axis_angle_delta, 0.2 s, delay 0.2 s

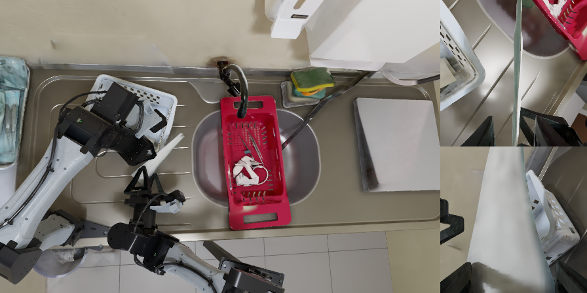R 204 110 140, 95 23 -20, -6 -49 -87, 61. L 256 128 196, 7 -51 -86, -46 -78 43, 32. Camera 134 49 979, 23 -12 -97, 27 -94 18

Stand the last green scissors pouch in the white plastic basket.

right gripper: 5.4
left position: -0.2 -1.2 -2.0; rotation: 0.23 -0.59 0.77 0.3; gripper: 3.2
